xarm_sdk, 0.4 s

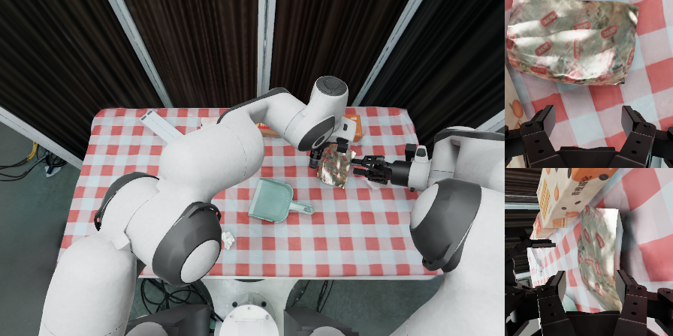R 534 -373 63, 35 80 -49, -19 -45 -87, 50. L 569 -242 68, -6 -9 -99, -96 29 3, 65. Camera 181 -47 886, 39 1 -92, 2 -100 -1
right.set_servo_cartesian([533.8, -373.1, 63.3, -119.6, -0.3, -23.7])
right.set_gripper_position(499)
left.set_servo_cartesian([569.4, -241.6, 67.5, 178.1, -6.0, -106.9])
left.set_gripper_position(653)

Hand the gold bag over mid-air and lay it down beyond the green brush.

right.set_servo_cartesian([534.3, -373.4, 63.6, -119.4, 0.0, -23.8])
right.set_gripper_position(497)
left.set_servo_cartesian([575.2, -240.3, 68.3, 179.6, -5.9, -108.1])
left.set_gripper_position(650)
